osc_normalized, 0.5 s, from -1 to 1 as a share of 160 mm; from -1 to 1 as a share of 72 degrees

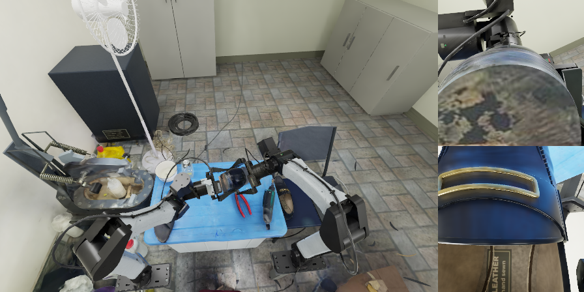R 264 -77 425, -4 87 -50, -87 -27 -40, 97. L 247 -59 466, 16 -98 7, -86 -17 -48, 79. Camera -110 9 1090, 65 -4 -76, -9 -100 -2

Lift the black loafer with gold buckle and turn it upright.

[-0.024, 0.023, -0.013, 0.000, 0.001, 0.005, -1.00, -0.001, 0.000, -0.003, 0.001, 0.002, -0.001, 0.21]
